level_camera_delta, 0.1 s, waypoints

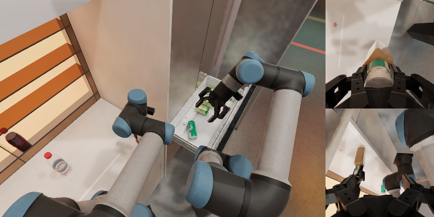R 178 659 478, -57 77 -30, 47 0 -88, 85. L -111 841 460, -3 100 -9, 94 0 -33, 42. Camera 1313, 0 79 61, 100 0 0

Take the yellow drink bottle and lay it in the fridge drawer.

R500499500501499500500 L580420490507502488461
